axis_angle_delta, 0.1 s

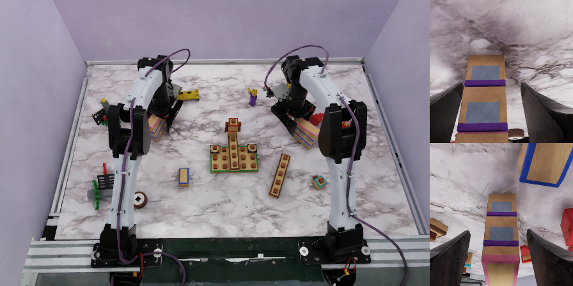R 410 -245 48, -7 -1 -100, 64 -77 -3, 65. L 441 237 17, -6 1 -100, -35 -93 2, 65. Camera -166 52 944, 50 -1 -87, -1 -100 0

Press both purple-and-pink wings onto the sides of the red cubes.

right position: 0.6 0.1 -0.1; rotation: 0.12 -0.99 0.00 3.5; gripper: 6.5
left position: 0.6 0.1 0.5; rotation: -0.01 -1.00 0.00 2.1; gripper: 6.5
